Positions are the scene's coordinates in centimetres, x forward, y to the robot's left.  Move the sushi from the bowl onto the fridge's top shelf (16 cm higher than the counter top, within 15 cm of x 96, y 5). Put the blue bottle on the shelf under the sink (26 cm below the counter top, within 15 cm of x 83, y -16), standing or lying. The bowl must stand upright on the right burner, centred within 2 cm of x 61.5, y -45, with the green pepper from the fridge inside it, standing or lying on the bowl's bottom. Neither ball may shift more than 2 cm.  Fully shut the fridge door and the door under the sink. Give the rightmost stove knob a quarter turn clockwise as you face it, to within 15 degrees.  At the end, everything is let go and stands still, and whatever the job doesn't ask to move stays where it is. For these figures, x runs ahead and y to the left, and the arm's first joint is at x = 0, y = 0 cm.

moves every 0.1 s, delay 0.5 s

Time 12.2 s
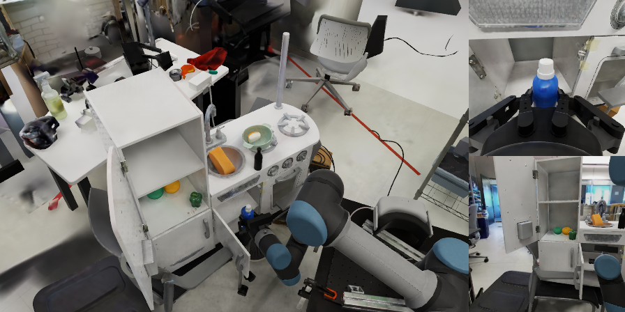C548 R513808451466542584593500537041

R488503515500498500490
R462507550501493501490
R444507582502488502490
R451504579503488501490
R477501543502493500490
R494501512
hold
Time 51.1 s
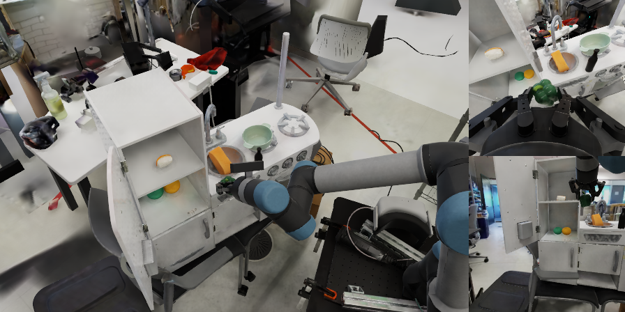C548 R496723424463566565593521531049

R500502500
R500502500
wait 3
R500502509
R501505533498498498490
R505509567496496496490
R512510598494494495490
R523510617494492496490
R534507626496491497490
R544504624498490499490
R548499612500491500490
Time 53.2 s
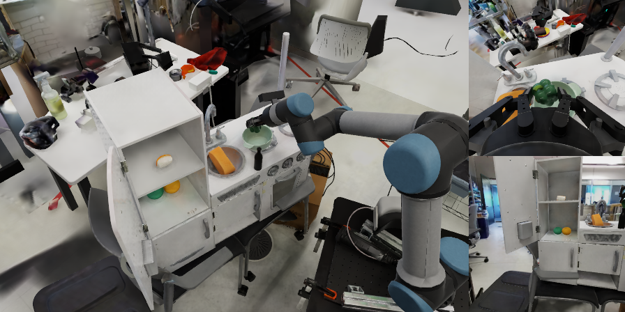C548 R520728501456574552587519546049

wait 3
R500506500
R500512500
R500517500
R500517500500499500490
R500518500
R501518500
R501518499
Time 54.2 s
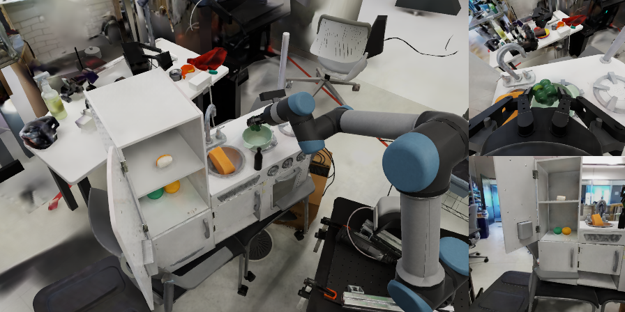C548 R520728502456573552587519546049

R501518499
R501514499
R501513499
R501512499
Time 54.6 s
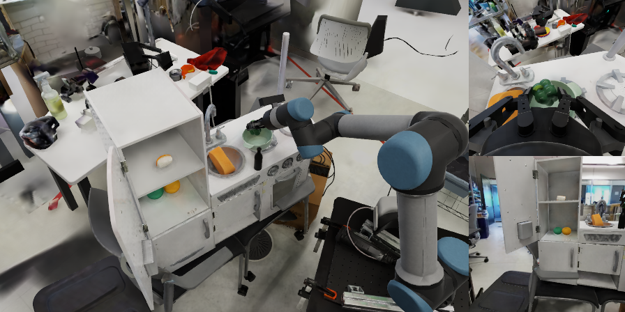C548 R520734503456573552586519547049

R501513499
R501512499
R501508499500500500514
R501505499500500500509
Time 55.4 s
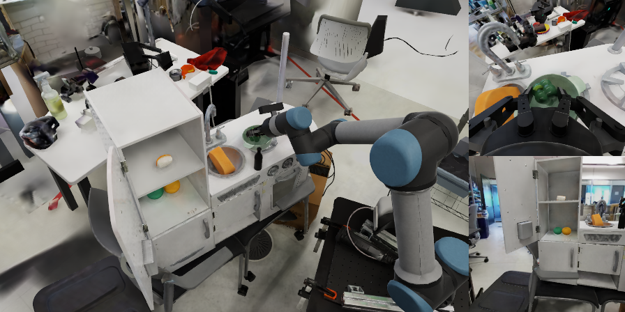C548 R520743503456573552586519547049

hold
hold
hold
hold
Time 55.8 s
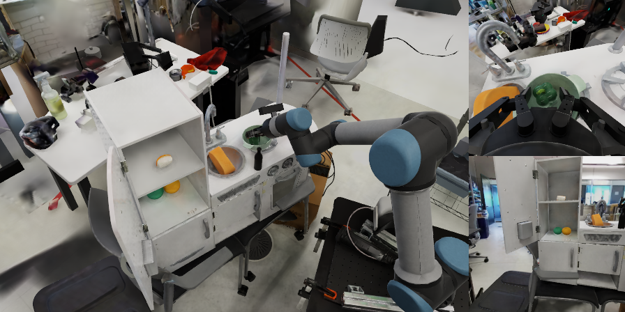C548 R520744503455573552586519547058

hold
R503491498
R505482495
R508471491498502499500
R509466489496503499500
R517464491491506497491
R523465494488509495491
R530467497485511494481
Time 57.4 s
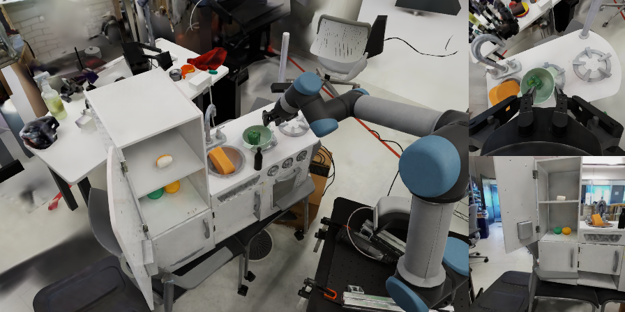C548 R536725498473589536595519526032

R500494500
R500495500
R500495500
R500496500
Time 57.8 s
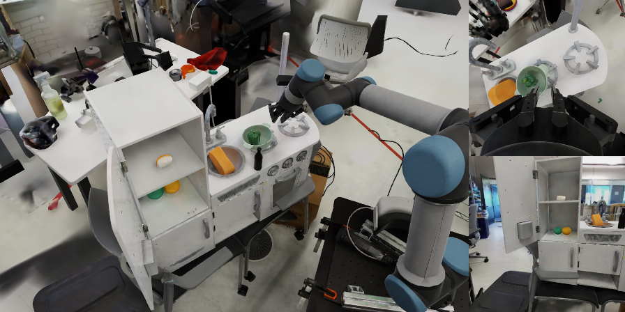C548 R541721498478593530597518518026

R500497500
hold
hold
hold
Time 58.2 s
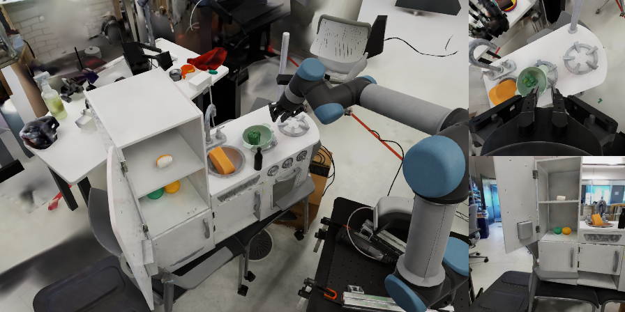C548 R541720498477593530597518518026

hold
R499506501500499500500
R499512502
R498517503500498500500
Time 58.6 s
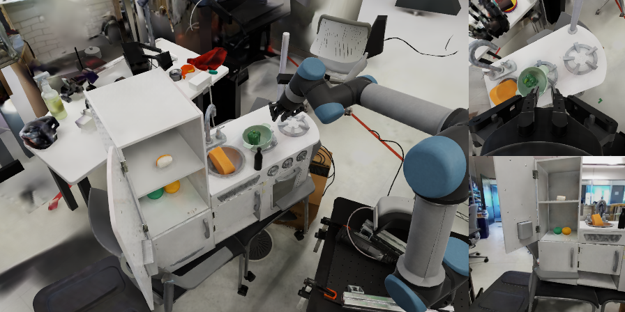C548 R541719498477592531597518518026

R498519503
R499516502500498499500
R499517502
R499518502499498499500
R498522503
R498522502499498500500
R498523502500498500500
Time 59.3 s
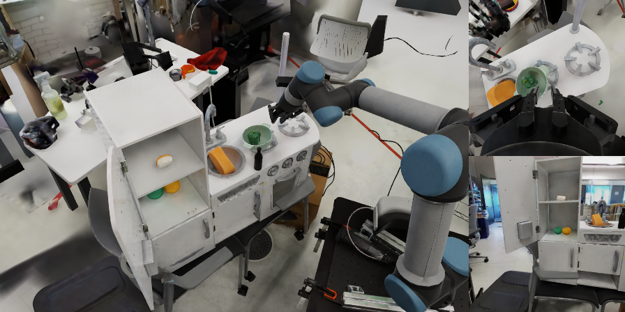C548 R541723499477592531596518519026

R498523502500497499500
R498523503
R499518502
R498518502
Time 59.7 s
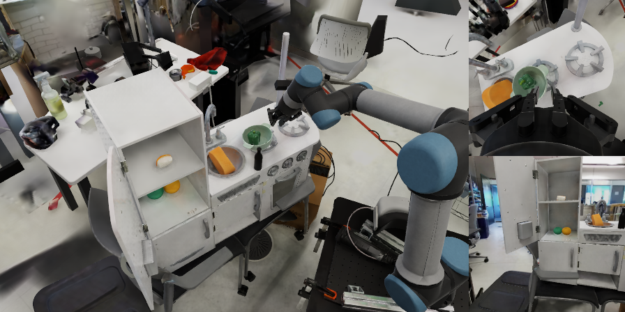C548 R540728500476592531596518521026

R497519502
R497522503499499500500
R497522503
R497522503
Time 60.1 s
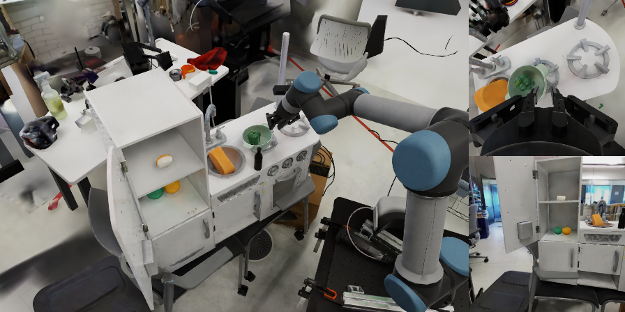C548 R540733501476592531596517523026

R497520503
R497520502
R496520502
R496518502
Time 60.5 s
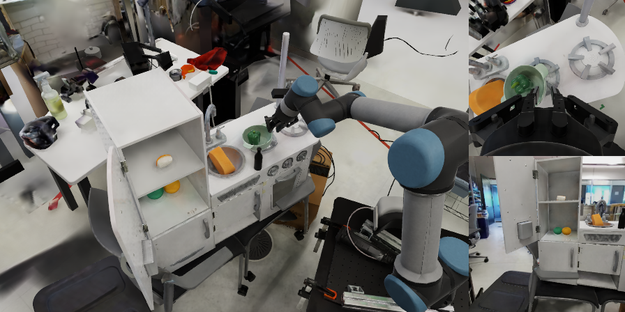C548 R539738502476592530596517524026

R497515502
R497514502
R498511501
R498508500
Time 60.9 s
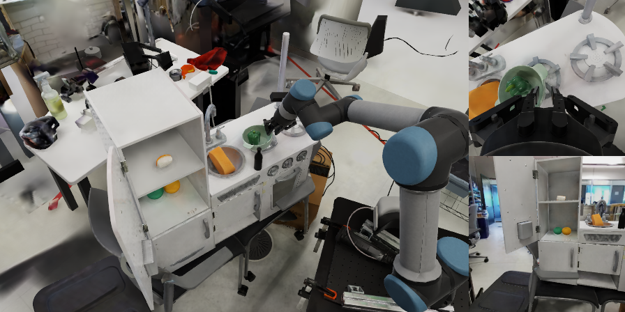C548 R538743504475592530595518524026

R499504500499499500474
R499504500499499500474
R500505500499499499475
R500504499500500499489
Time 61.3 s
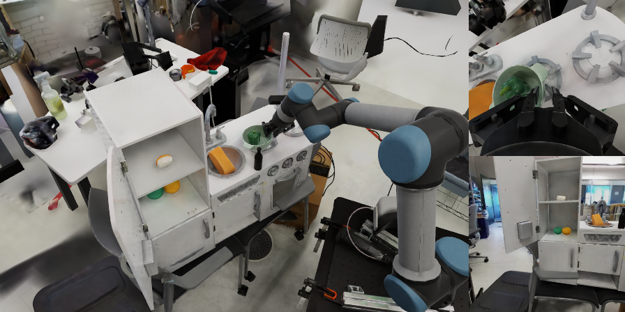C548 R537747504476592530595517524026

R500502500500500500493
R500501499500500500493
R500501499500500500493
hold
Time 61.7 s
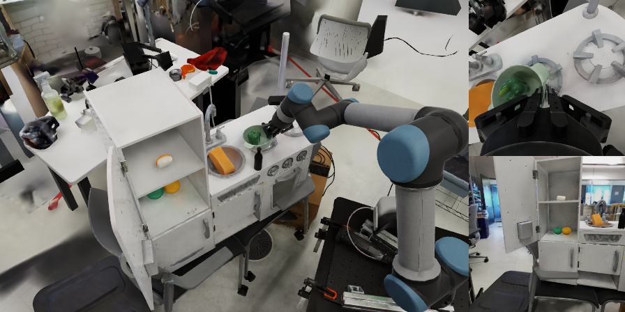C548 R537748505475592529595518525011

hold
hold
hold
R500495500
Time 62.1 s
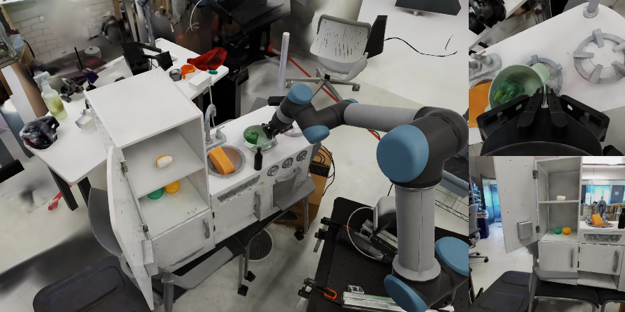C548 R537748505475592529595518525007

R500489500
R500482500
R500477500
R500475500
R500476501
R499483501
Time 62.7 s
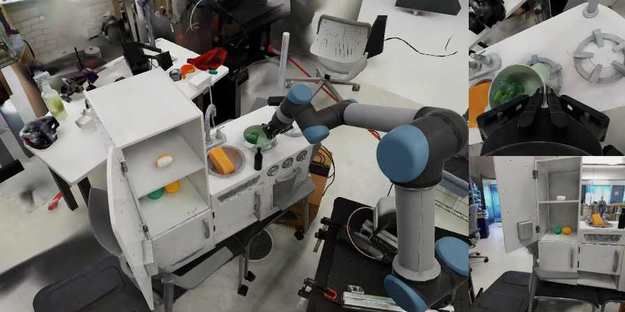C548 R537748505476592530595517524007

R499489501
R499493501
R500493501
R500493501
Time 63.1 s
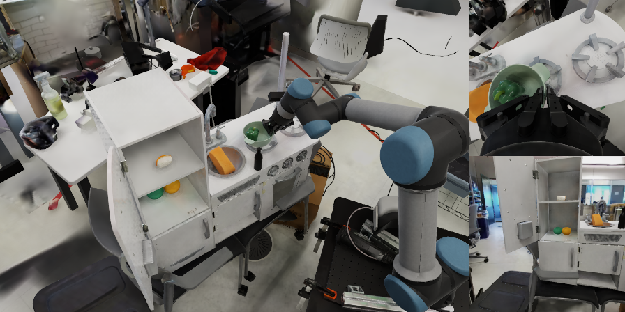C548 R537742504476593529596517524007

R500495501
R500498501
hold
hold
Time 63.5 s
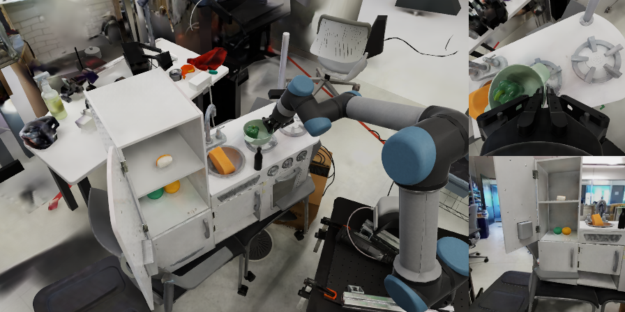C548 R537740504476593529596517524007

hold
R510501512
R537505539
R572511570499500500493
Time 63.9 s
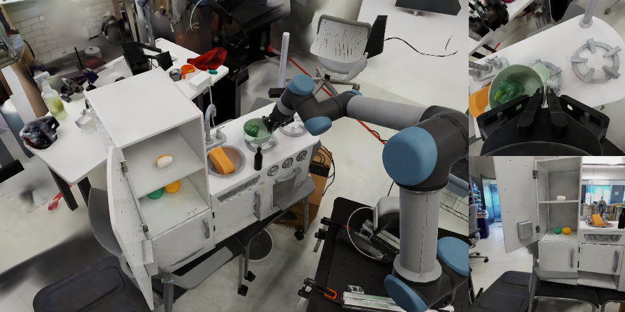C548 R537739504476592529595517524007

R598516585
R600516578
R575513553
R537509525
R509506506
R499505500
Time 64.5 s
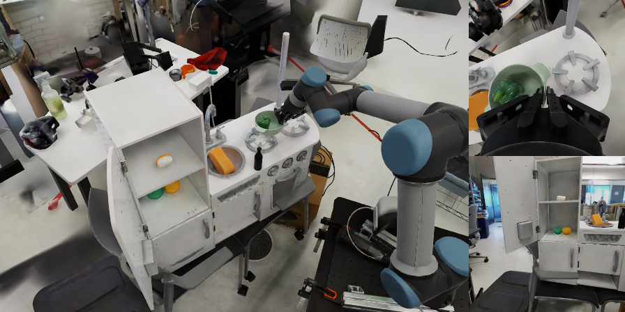C548 R548739516476592530595517524007

R500505500
R500504500
R500502500
hold
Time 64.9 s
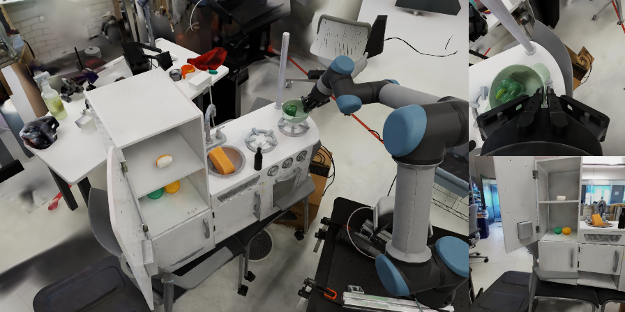C548 R577743538476592530595517524007

hold
hold
R500503499
R500505499
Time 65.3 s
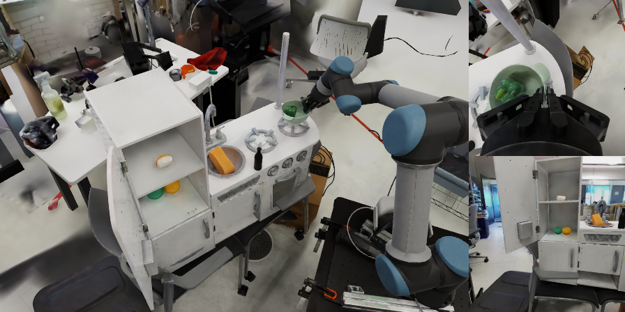C548 R577744538476593529595517524007

R500508499
R500508500
R500509499
R500508499
R500506499
R500503499
R500502499500500500519
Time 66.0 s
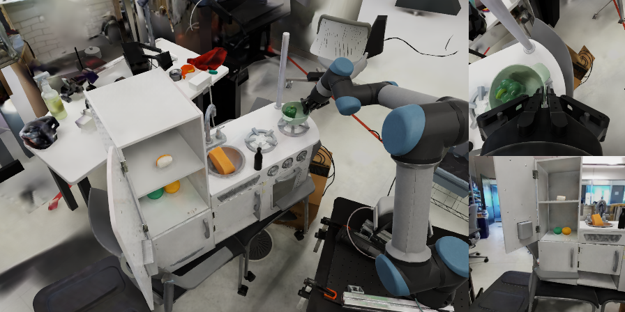C548 R577745538476593529595517524007

R500502499500500500519
R500501499500500500519
R500501499500500500510
hold
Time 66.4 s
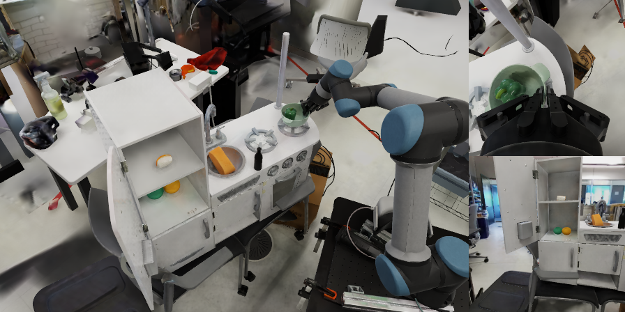C548 R577747538476593529595517524007

hold
hold
hold
hold
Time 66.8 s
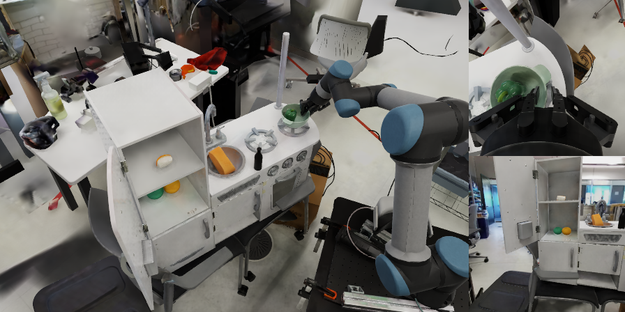C548 R577748538476593529595517524026

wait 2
R502490497
R505480494
R508468485501500499500
R509464480501499498500
R509461466503498496500
R508460457504496493500
R507459449505496492500
R507458450505496491500
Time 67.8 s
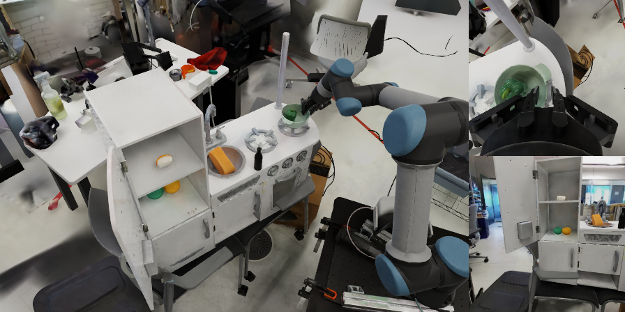C548 R578744536476593529595517524026

R506461452505496492500
R506463455505496492500
R505471465503497494500
R504477474502498496500
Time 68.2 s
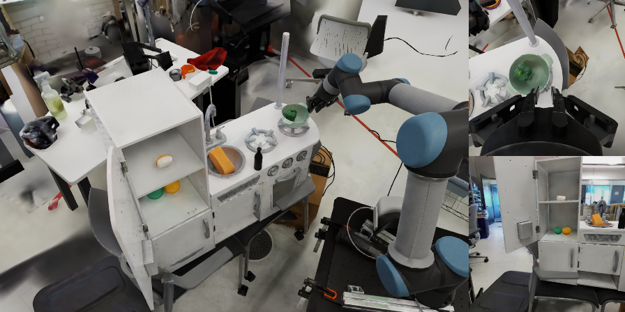C548 R581731524480593531595511528026

R502488487
R501494494
R501499499
hold
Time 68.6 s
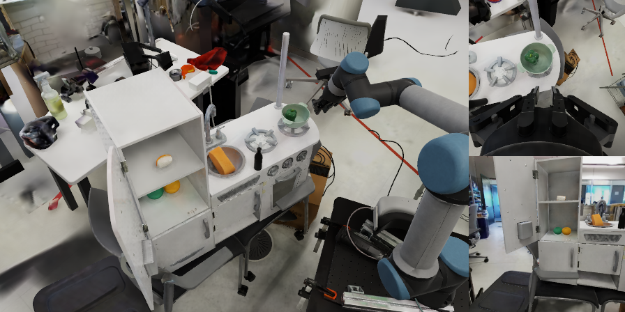C548 R582718507488593536594500533026

hold
hold
hold
R500504501501500499500
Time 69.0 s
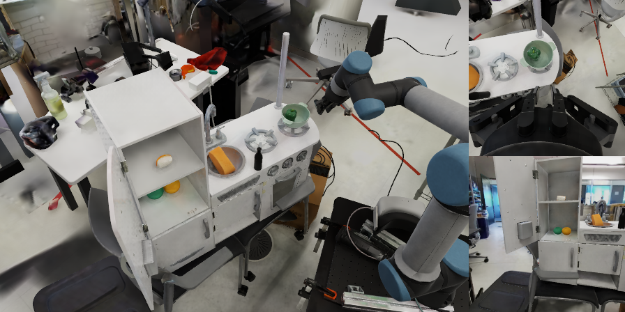C548 R583714502490592537594497534026

R497518503502498496500
R493537505504496493500
R490557505505494490500
R488570502506493487500
R488578496507493485500
R490580489508492484500
R493578482509492485500
R496571476508492485500
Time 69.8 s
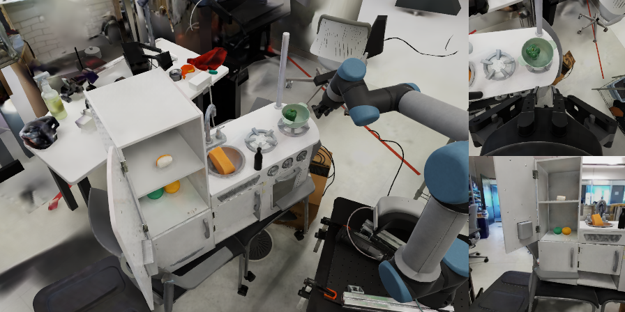C548 R582721503494592540593490537026

R499561473508494486500
R502549473506495488500
R503536477505496491500
R502522484503497494500
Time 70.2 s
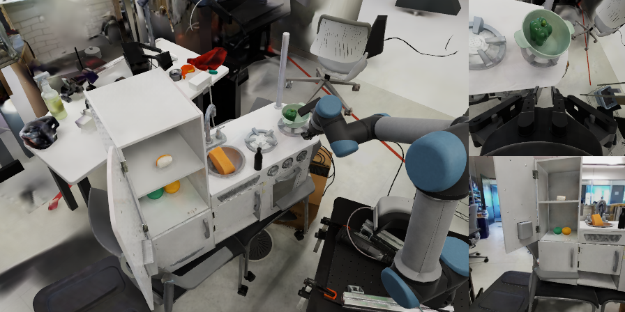C548 R578745502505588547587473542026

R501511493501498497500
R500505498
R500503500
R500503500
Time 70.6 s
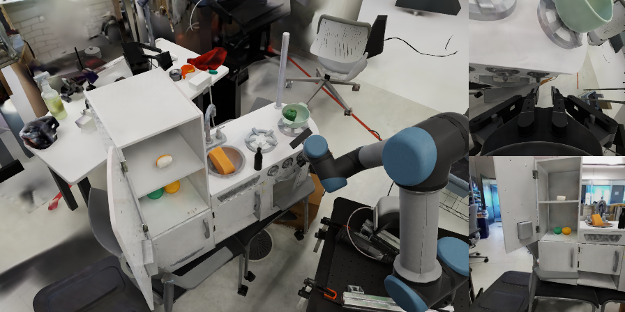C548 R578768492516580558575452545026

R500503500
hold
hold
hold
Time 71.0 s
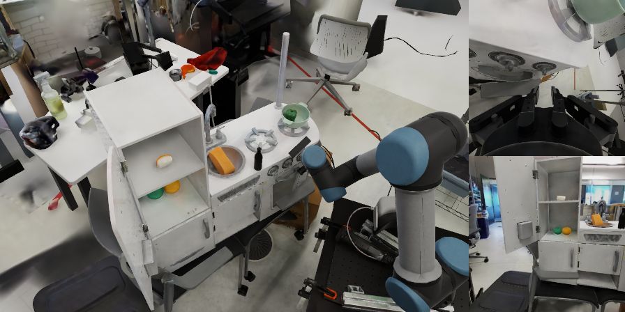C548 R578772489518578559572449546026

R499504504499502499500
R498507509497503498500
R498509513496504497500
R498509513496503498500
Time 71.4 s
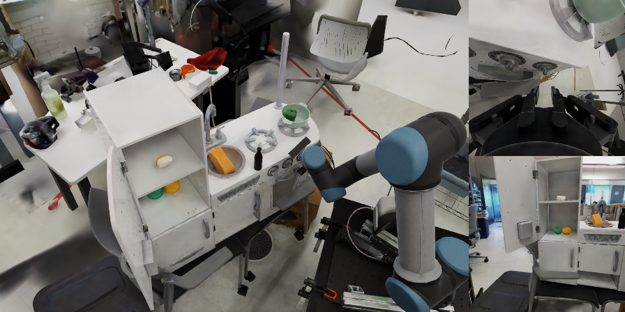C548 R578772489518579559572449546026

R497508514497503498500
R496506515497503498500
R496504512498502499500
R496501509
R496500507
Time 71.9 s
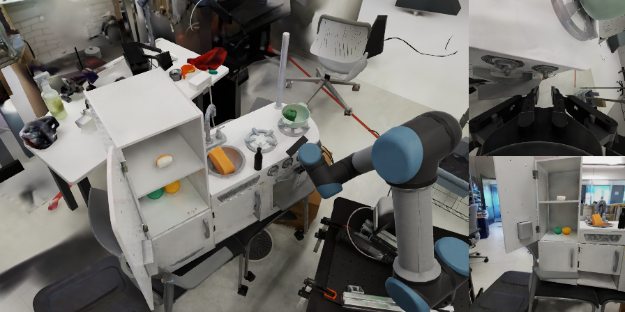C548 R578774491521580556572449546026

R497499505
R499500503
R500500501500500500489
R500500501500500500489
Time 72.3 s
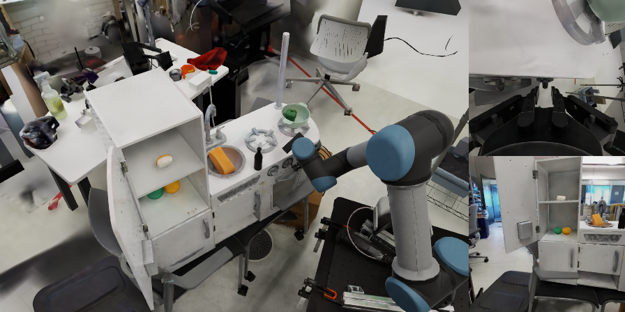C548 R577777496525582552573449545026

R500500501500500500489
R500500501
R500500500
hold
